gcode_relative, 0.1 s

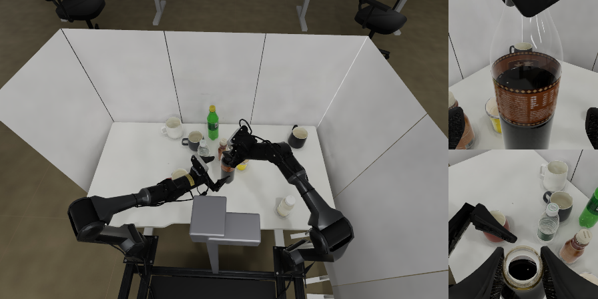R 297 -28 360, 36 69 -62, 88 -48 -2, 30. L 267 3 272, 62 -73 -30, -76 -65 0, 100. Camera -172 -34 1083, 55 3 -84, 7 -100 2

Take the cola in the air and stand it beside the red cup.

T1 G91 G1 X0.0 Y0.0 Z0.0 A0.0 B0.0 C0.0 S0.0
T2 G91 G1 X3.8 Y-4.3 Z0.1
